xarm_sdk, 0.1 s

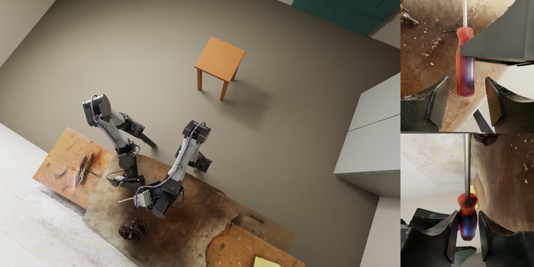R 285 93 229, 81 55 -20, -18 -9 -98, 30. L 258 135 235, 42 -66 -62, -75 -64 18, 56. Camera 99 328 1278, -21 -11 -97, -45 89 0
right.set_servo_cartesian([284.5, 93.5, 229.0, -101.4, 1.8, -56.1])
right.set_gripper_position(291)
left.set_servo_cartesian([257.6, 134.6, 234.6, 164.2, -49.6, -37.5])
left.set_gripper_position(544)

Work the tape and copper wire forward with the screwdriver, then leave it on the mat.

right.set_gripper_position(0)
left.set_servo_cartesian([259.0, 136.7, 233.6, 164.4, -49.3, -36.9])
left.set_gripper_position(543)
